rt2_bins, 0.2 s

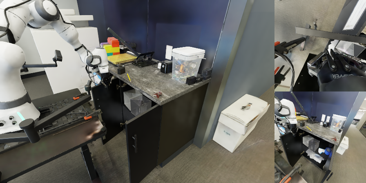R 552 256 -65, 3 -2 -100, 90 44 2, 15. Camera 204 -797 497, 46 74 -49, 84 -54 -2

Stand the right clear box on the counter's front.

0 144 91 123 121 103 113 175
